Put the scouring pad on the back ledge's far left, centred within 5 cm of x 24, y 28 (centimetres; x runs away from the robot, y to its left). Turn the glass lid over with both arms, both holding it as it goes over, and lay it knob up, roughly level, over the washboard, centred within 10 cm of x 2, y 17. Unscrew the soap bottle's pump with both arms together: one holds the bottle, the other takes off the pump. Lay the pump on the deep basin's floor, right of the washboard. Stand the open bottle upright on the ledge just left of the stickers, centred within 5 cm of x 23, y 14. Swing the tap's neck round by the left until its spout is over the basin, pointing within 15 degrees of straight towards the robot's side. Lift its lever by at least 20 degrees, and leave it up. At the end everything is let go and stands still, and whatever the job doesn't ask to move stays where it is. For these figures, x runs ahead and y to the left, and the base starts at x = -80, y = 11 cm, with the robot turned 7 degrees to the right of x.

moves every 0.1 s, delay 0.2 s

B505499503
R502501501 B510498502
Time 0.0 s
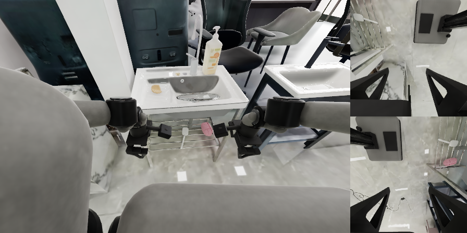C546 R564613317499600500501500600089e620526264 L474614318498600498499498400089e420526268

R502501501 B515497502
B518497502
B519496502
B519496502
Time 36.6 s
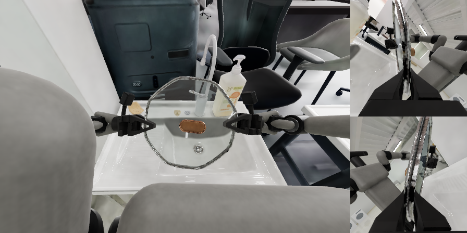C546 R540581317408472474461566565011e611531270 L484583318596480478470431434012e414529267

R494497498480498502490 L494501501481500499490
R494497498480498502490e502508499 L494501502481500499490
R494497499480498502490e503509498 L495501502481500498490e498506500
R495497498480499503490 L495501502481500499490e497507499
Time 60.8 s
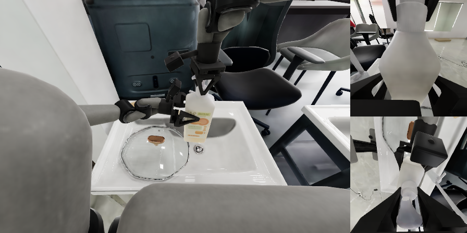C546 R521562336500600499483501598036e580489275 L523585336599512491490501400064e422540281

L501503499500501501460
L501502498500501501460
L501502499500501501460
R499501499500492500490 L500500499
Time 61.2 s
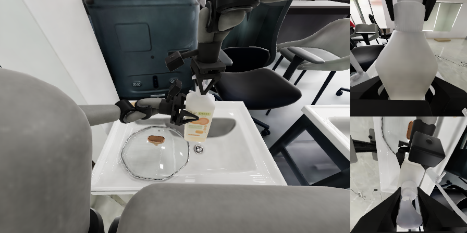C546 R521562336500600499483501599036e580489275 L523585336599512491490501400061e422540281

R499501499500484500490 L500497499
R499501499500473500490 L500496498
R499502498499466499490 L500496498
R500503498499464499490 L501497497
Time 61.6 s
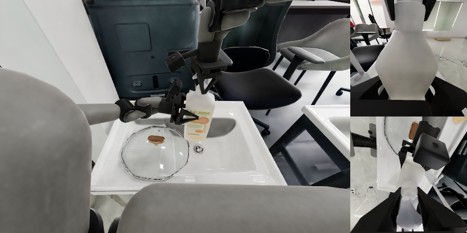C546 R521561336500600500463500593036e582489274 L523584337599513491490502400061e422540281

R499503498499464500490 L501497497
R499503499499464501490 L501497498
R499503499499464501490 L501497498
R499504499498464501490 L501497498
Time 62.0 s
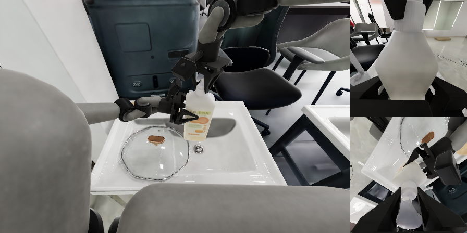C546 R521561336501600500421501561036e586493275 L523584337599514491490501400061e422539281

R499504499498464500490 L501497498
R498504500499464500490 L501498498
R498505500499465500490 L500498498
R499508499498465500490 L502495498
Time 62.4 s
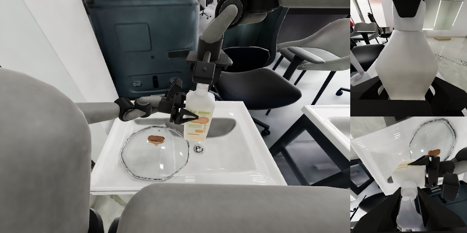C546 R521559336500600501401500513036e588498280 L522586337598516491491500400061e421539281

R502515496496464498490e485512520 L506486500503501496490
R502519495496471498490e483507515 L504485506503499497490
R499515495497479498490 L502489506502499498490
R501512493496488498490 L501490506
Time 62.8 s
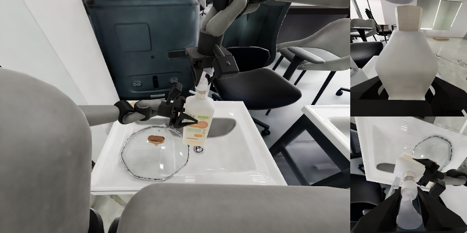C546 R521557338498600503405499468036e584501285 L522588334598516489489498401061e421539281

R500507494496496498490 L501491505
R504504496497499498490e490490496 L502493503
R504503495497499497490e488488495 L502496501
R502502495497499498490 L502498499
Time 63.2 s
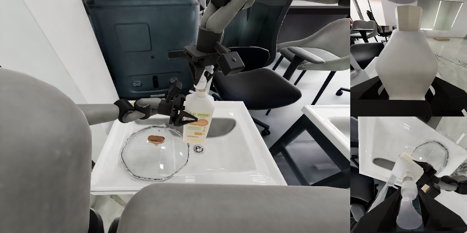C546 R521555338498600502409499459036e581500286 L522586336598515490490499401061e421539281

R500503494497499498490
R503506496497499497490 L498506500
R503509496497499498490 L497506500
R503509496497499498490 L497506500
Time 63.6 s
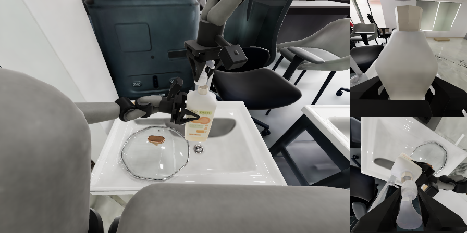C546 R520552337498600502409499458036e578496285 L524583336599513489489501401061e422539281

R504508496497499498490e494496498 L497506500
R504507496497500498490e493495497 L498506500
R501506496 L498505499
R501508496497499499490 L499504498
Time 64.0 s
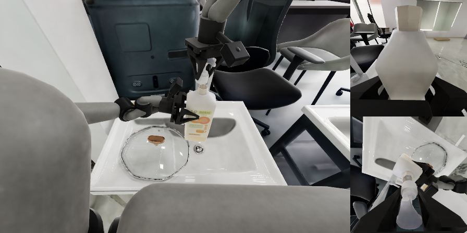C546 R521550337499600502409500459036e577494284 L523584336599514490490500401061e421539281

R503511496497499498490 L499502499
R503512496497499498490
R503512496497499498490
R503512496497500498490
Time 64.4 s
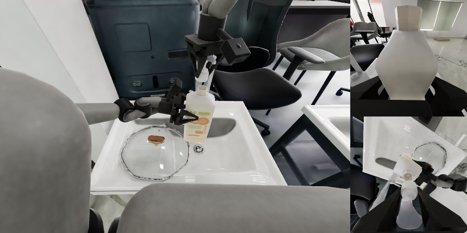C546 R520549337498600502409500458036e576493283 L523585336598514490490500401061e421539281

R503512496497500499490
R501509497
R500505498
R500504499
R500503499
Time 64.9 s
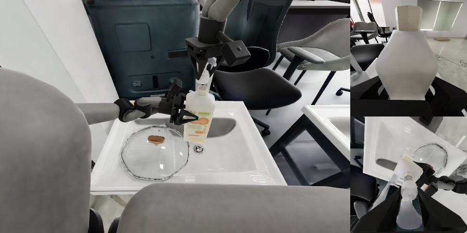C546 R521551337499600501409500458036e575493283 L523585336598514490490500401061e421539281

R501503499
R500502499
hold
hold
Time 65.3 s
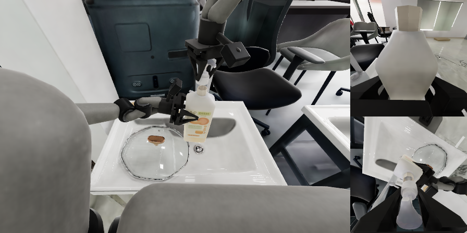C546 R521551336499600500409500458036e576494284 L523585336598514490490500401061e421539281

hold
R506500500499503500490 L495498501
R511500500498505501490 L489497502
R522499501496511502490 L477492505
R530498502494515503490 L467487510501498499490
R524497503496511501490 L474488511502497499490
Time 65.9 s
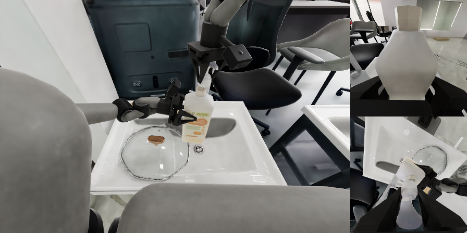C546 R524553335498600495407496463036e577494283 L520585335598515488488498401061e420538279

R519501503498511501490 L473491512501495500490
R516507500497512502490 L471490511501494499490
R518510498495512502490 L470488511501494499490
R514518498495513502490 L467490515501490499490
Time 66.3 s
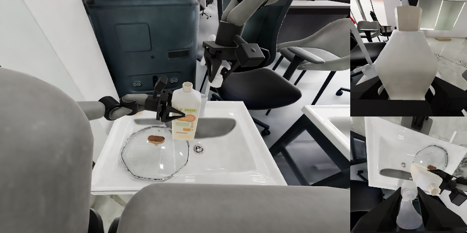C546 R533554336494599490402492480036e581494280 L509582339599515493493499400061e417534275

R508529497494515503490 L466492516501487499490
R506528496495511502490 L473493514501489499490
R507528497495511502490 L474495512501489499490
R505530497495513503490 L472495513501488499490
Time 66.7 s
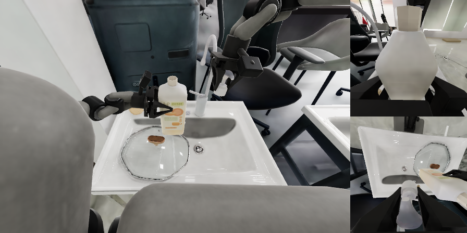C546 R537564334489598484401488499036e586496278 L496580344599516507507499400061e415530270

R504528497495512502490 L474495512501488499490
R506531496494512502490 L471496512500488499490
R504532497495513503490 L470496512500487499490
R505529496495511502490 L473496512501488499490
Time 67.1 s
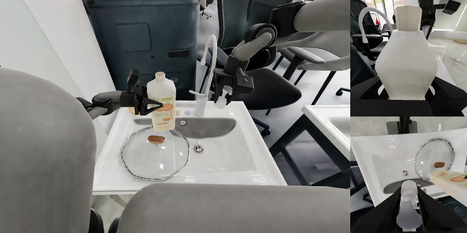C546 R538575334482596480403485516036e589500278 L487579348597515521521500402061e414527266

R506530496494512502490 L475496511501489499490
R504531497495514503490 L475496511501489499490
R504529496495512502490 L478497510501491500490
R505531495494512502490 L482497507501493500490
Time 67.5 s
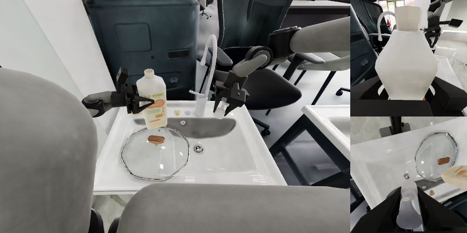C546 R540587332474594477408483535036e592504279 L479578352593514534535499406061e413525263

R504532497495513503490 L486496506501495500490
R505529496495512503490 L489496505501496499490
R505530495494512502490e510519502 L492496505501497500490
R503532497494514503490e510521503 L493497504
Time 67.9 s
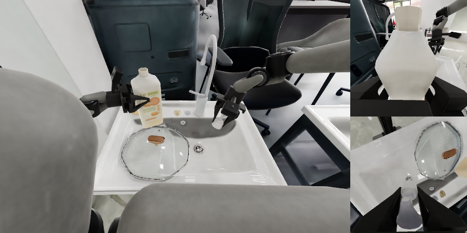C546 R542600330468591475415484551036e595510280 L474578354591515539540499408061e413525262

R503529497495512503490 L494497503
R504531496494512502490 L495497503
R502532499494513503490 L495497503
R502532498495512502490 L495497503
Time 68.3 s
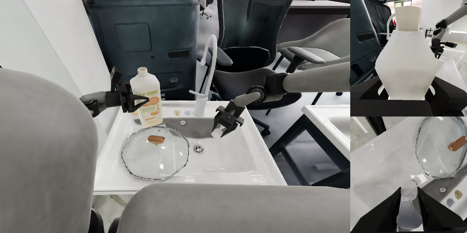C546 R543611329460588474425485565036e597517281 L474578354590515540541499409061e412524262

R499534496494511502490 L496497502
R494534499495512503490 L497497502
R494536500495513503490 L499497502
R493535499494512502490 L500497501
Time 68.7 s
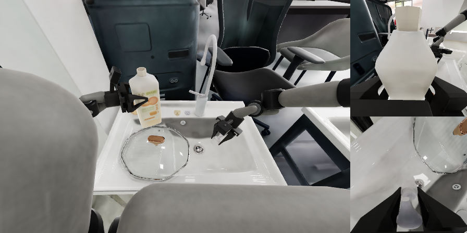C546 R543625328453585476438488578036e598525284 L473578355590515541542500409061e412524262

R493535500494512502490
R491535501495512503490e500532504
R492536500495513503490e500533502
R494538499495513503490
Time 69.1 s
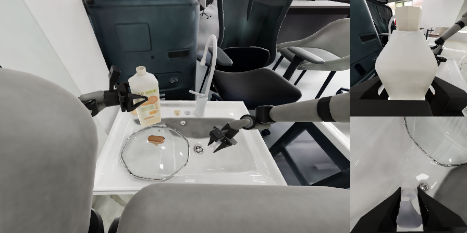C546 R541639328446581478453493588036e598535286 L473578355590515542542500409061e413524262

R495538498494513502490
R492536501495512503490
R491536501496511503490
R494524500497507502490
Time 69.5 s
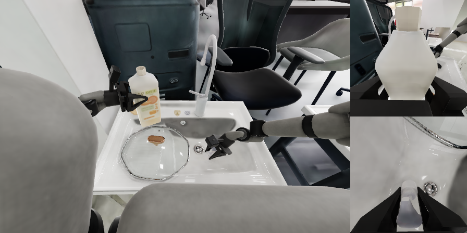C546 R539654327440578482469498595036e596547287 L473578355590515542542500409061e413524262

R496516499498503501490
R498512504
R499509506
R497505502
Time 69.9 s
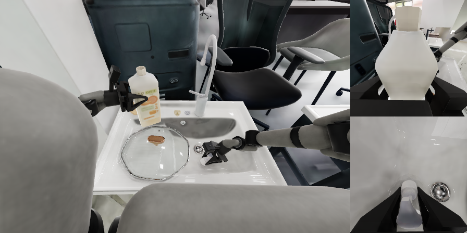C546 R538663327438577484476501597036e594555287 L473578355590515542542500409061e413524262

R497503500500500501523
R499500502500500501523
R499500502500500500521
R499499503500500500505
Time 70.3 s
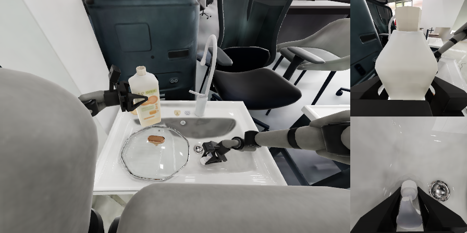C546 R538664327438577484476501597053e593557287 L473577355590515542542500409061e413524262

R499499503
R499498503
R500499502
R503499502
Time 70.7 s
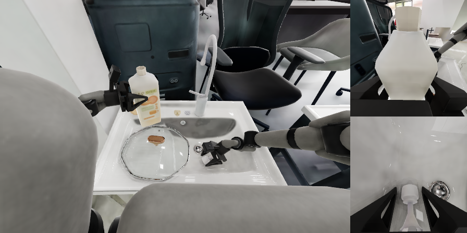C546 R538664327437576484476500597057e593557287 L473577355590515542542500409061e413524262

R505499503
R511495503500500500509
R515492504500500500509
R515480503500500500507
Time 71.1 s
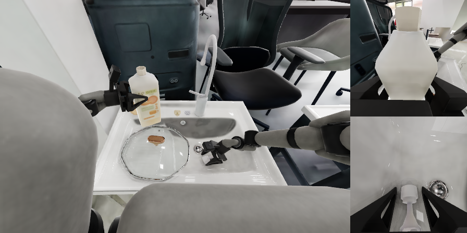C546 R538664328437576484476500597061e594556287 L473577355590515542542500409061e413524262

R512467505
R508471504
R508473503500500498500
R508469500500501498500
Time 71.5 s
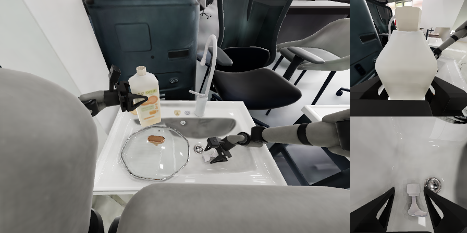C546 R542654330436576485476498597067e597549286 L473577355590515542542500409061e413524262

R507463500e516471488
R508474506501501498500e512481491
R510476508503502496491
R509472509504503495491
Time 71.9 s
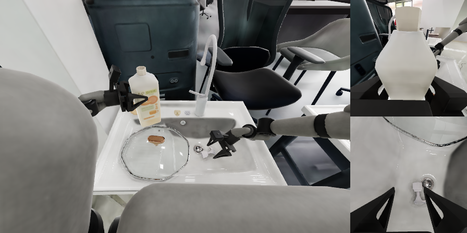C546 R544642331437577486477499597067e601540283 L473577355590515542542500409061e413524262

R508464512505503495495
R508474513504504496500
R508477511504504496491
R509474511505504495491
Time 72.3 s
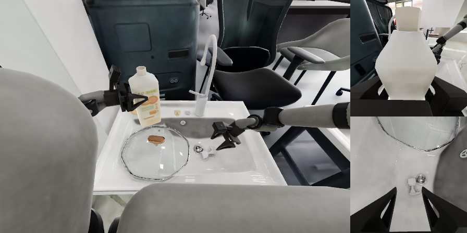C546 R547631335442581492479495598058e604531280 L473577355590515542542500409061e413524262

R510468513506504494494
R508473515506504496500
R507475512505504496490
R509474511505505494490
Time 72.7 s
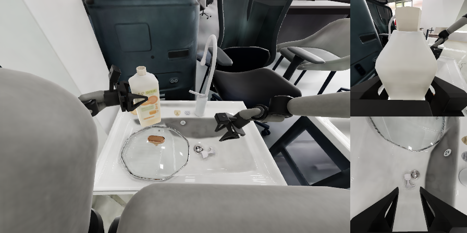C546 R550621340448585500483490598049e604523276 L473577355590515542542500409061e413524262

R510467514506505494495
R507473514505503496500
R507475512505503496490
R507471513505504495490
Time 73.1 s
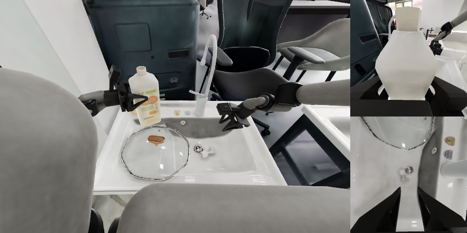C546 R553611344454589508488485598038e604515273 L473577355590515542542500409061e413524262

R508465515506505494495
R507474512505504496500
R506475510504503496491e502492491
R507472512505504495491
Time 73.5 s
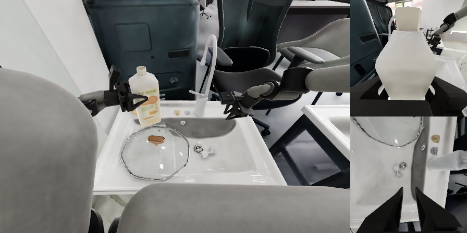C546 R555600349461591516492479597028e604510270 L473577355590515542542500409061e413524262

R509467514506504494494
R507477509504503496500
R505475512504503496492
R505472514504503495492
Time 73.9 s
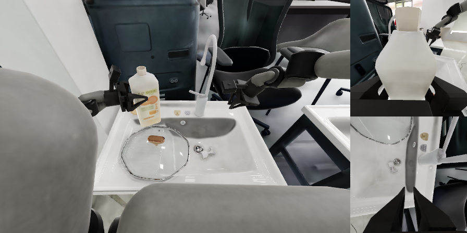C546 R558590354468592524495473596019e603506267 L473577355590515542542500409061e413524262

R505466518506504494500
R501475513504502496500
R500480515503502496500
R501478521504503495500
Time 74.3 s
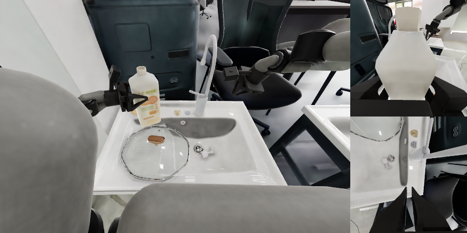C546 R560579359475592531498468595011e601502266 L473577355590515542542500409061e413524262

R499474526505503495500
R498480517503501497500
R498482517503502497500
R500480521503503495500
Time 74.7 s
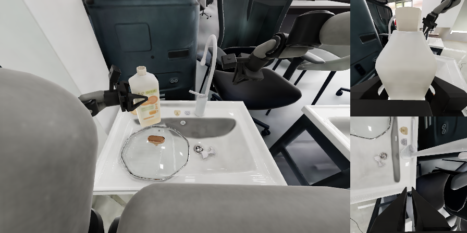C546 R560571368481591536499463593011e598500269 L473577355590515542542500409061e413524262

R498475526504503495500
R495480519503501497500
R497486514502501497495
R500489512502502497495
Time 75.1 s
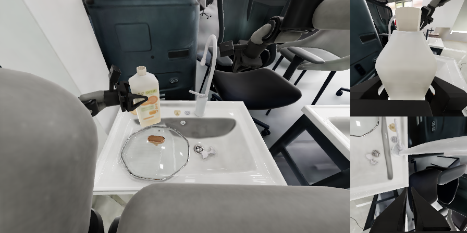C546 R560564376487590541500459591011e595499273 L473577355590515542542500409061e413524262

R499487512502502498500
R498488509502501498505
R500491507
R500493506e499503504
